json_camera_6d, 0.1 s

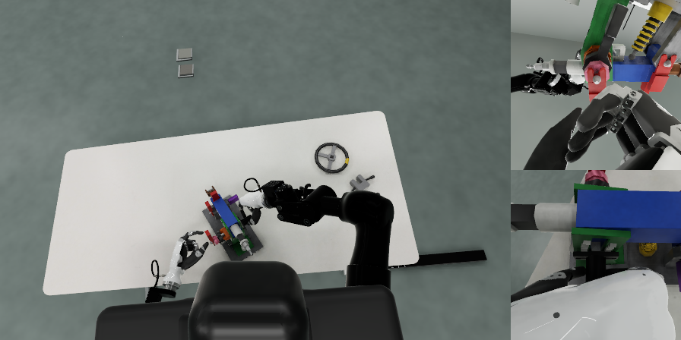R -29 169 1154, -36 80 49, -51 -61 61, 21, tips -36 125 220, -31 162 204, -40 120 159, -60 125 150, -80 130 142. L -160 216 1094, 74 -66 -6, -48 -60 64, 39, tips 36 118 224, 31 172 207, 41 123 159, 61 128 151, 82 135 145. Camera 1224, -2 -41 -91
{"right": {"position": [-0.029, 0.169, 1.154], "rotation": [-0.783, 0.024, -0.622, -0.506, -0.606, 0.614], "gripper": 0.021, "thumb": [-0.036, 0.125, 0.220], "index": [-0.031, 0.162, 0.204], "middle": [-0.040, 0.120, 0.159], "ring": [-0.060, 0.125, 0.150], "little": [-0.080, 0.130, 0.142]}, "left": {"position": [-0.160, 0.216, 1.094], "rotation": [0.462, 0.448, 0.766, -0.482, -0.598, 0.640], "gripper": 0.039, "thumb": [0.036, 0.118, 0.224], "index": [0.031, 0.172, 0.207], "middle": [0.041, 0.123, 0.159], "ring": [0.061, 0.128, 0.151], "little": [0.082, 0.135, 0.145]}}

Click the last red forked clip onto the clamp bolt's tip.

{"right": {"position": [-0.029, 0.169, 1.154], "rotation": [-0.783, 0.024, -0.622, -0.506, -0.606, 0.614], "gripper": 0.000, "thumb": [-0.036, 0.125, 0.220], "index": [-0.031, 0.162, 0.204], "middle": [-0.040, 0.120, 0.159], "ring": [-0.060, 0.125, 0.150], "little": [-0.080, 0.130, 0.142]}, "left": {"position": [-0.178, 0.198, 1.065], "rotation": [0.454, 0.457, 0.765, -0.484, -0.594, 0.643], "gripper": 0.038, "thumb": [0.036, 0.119, 0.224], "index": [0.031, 0.171, 0.207], "middle": [0.041, 0.123, 0.159], "ring": [0.061, 0.128, 0.151], "little": [0.082, 0.135, 0.145]}}
